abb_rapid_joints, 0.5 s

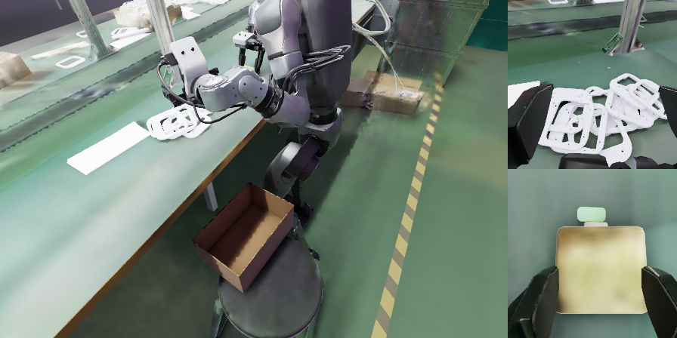R joints -76 -59 73 -25 46 47 32, 218 -50 16, -2 44 -90, 100 1 -2, 54. L joints 12 18 79 -41 -24 50 -82, 153 285 142, 91 -33 -26, -33 -94 4, 82. Camera -294 632 424, 41 -54 -73, -82 -57 -4
T_ROB_R: MoveAbsJ [-75.8,-58.8,73.1,-24.6,45.6,46.6,32.1], vmax, fine, tool0;
T_ROB_R: g_MoveTo 53.9;
T_ROB_L: MoveAbsJ [12.0,17.6,78.8,-41.1,-23.7,49.9,-82.4], vmax, fine, tool0;
T_ROB_L: g_MoveTo 81.8;

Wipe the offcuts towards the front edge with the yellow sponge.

T_ROB_R: MoveAbsJ [-85.9,-44.1,81.9,-0.7,25.4,19.1,58.7], vmax, fine, tool0;
T_ROB_R: g_MoveTo 13.0;
